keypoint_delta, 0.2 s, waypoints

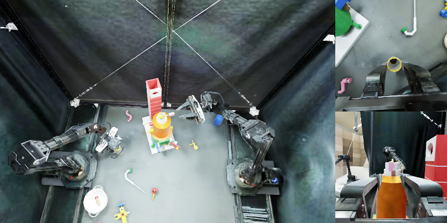R 97 914 444, -88 -32 -35, -36 -3 93, 31. L -239 1144 329, 42 87 -26, -53 0 -85, 36. Camera 1226, 4 90 44, 100 -4 0

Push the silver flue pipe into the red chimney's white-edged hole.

R500500500502500496498500504 L501456508520502538482500477
